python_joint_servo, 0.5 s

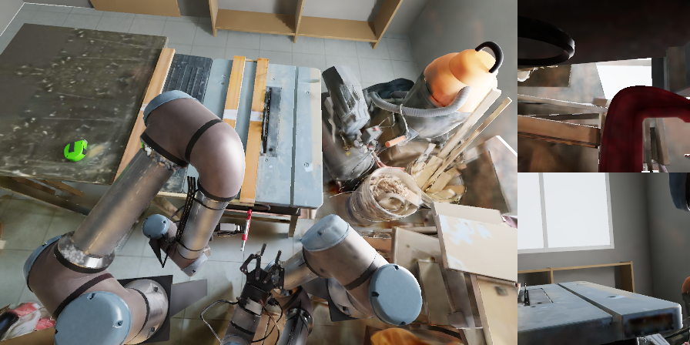R joints 39 -251 129 121 67 -355, 123 -76 4, 88 -47 0, -47 -88 -7, 45. L joints 45 -20 145 -125 -224 -90, 211 7 -103, -3 -100 0, 1 0 100, 27. Camera 74 4 751, 39 -8 -92, -8 -100 5
right.servo_j([0.675, -4.377, 2.251, 2.119, 1.164, -6.198])
right.gripper.move(0.045)
left.servo_j([0.784, -0.358, 2.530, -2.174, -3.910, -1.569])
left.gripper.move(0.027)

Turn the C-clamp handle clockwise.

left.servo_j([0.805, -0.384, 2.505, -2.122, -3.929, -1.572])
left.gripper.move(0.000)
